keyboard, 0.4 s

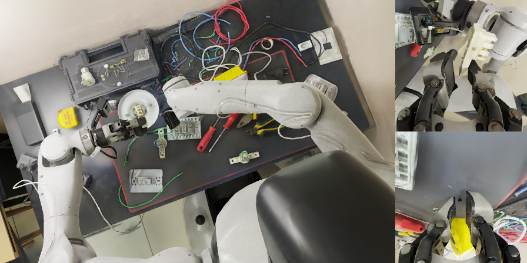R 4 1099 177, 20 97 12, -51 0 86, 13. L -167 941 82, 92 18 36, 6 -94 33, 13. Camera 1110, 0 100 6, 100 0 0

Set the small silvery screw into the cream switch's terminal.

R> x13 L> x13
